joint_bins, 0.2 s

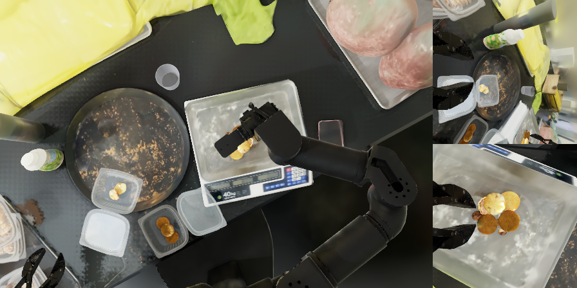R joints -81 -78 91 -126 3 36 78, 374 -328 120, -1 0 -100, 98 21 -1, 31. L joints 36 22 57 -154 17 56 -73, 285 331 217, 62 -53 -57, -65 -76 0, 43. Camera 319 -188 1396, 5 -2 -100, -42 -91 0

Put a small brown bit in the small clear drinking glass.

129 129 129 129 128 128 126 72 128 128 128 128 128 128 128 106
